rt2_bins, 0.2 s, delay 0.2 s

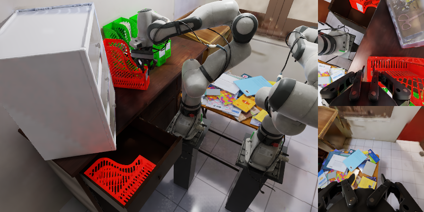R 349 -270 384, 46 3 -89, 1 -100 -3, 89. L 7 521 298, -15 0 -99, -31 95 5, 29. Camera -854 -80 1047, 61 37 -70, 48 -87 -4

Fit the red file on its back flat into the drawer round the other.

0 128 128 128 128 128 128 0 127 128 129 133 108 127 175
